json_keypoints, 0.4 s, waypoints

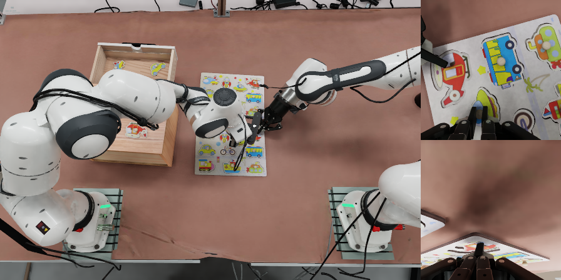R 323 -153 17, -54 54 -64, -71 -70 1, 0. L 290 -63 20, -6 -21 -98, -96 29 0, 12. Camera -52 39 1041, 31 2 -95, 0 -100 -2
{"right": {"points": [387.6, -217.7, 94.4, 329.9, -145.6, 17.1, 315.7, -159.7, 17.2]}, "left": {"points": [297.2, -37.8, 137.6, 274.4, -58.0, 20.5, 305.0, -67.4, 20.5]}}

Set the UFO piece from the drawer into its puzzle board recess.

{"right": {"points": [392.0, -210.4, 84.4, 334.8, -137.7, 7.3, 320.5, -151.7, 7.4]}, "left": {"points": [296.1, -38.3, 145.8, 265.6, -55.9, 28.5, 312.8, -70.0, 28.7]}}
